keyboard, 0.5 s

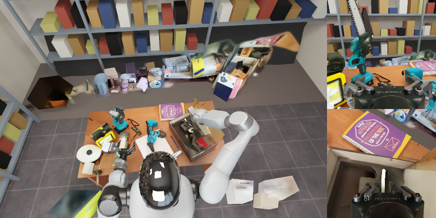R 192 1284 753, -15 90 41, 80 -14 59, 20. L -278 1216 548, 5 25 97, 100 0 -5, 102. Camera 1393, -1 83 56, 100 1 0

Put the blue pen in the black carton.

R> d1 r15 s4
